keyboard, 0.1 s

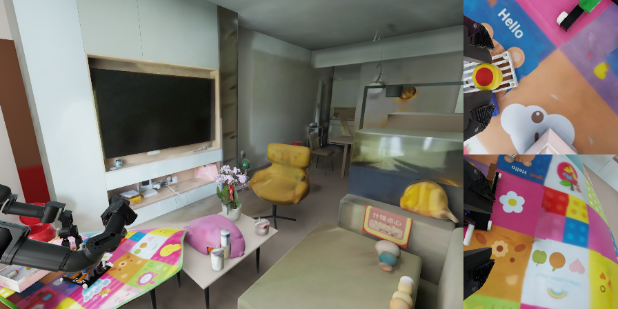R -687 782 1136, -20 86 47, 95 29 -12, 46. L -1066 971 1249, 1 100 1, -89 2 -45, 35. Camera 1021, 0 24 97, 100 0 0

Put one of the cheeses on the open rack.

L> d1 f2 w1 x35
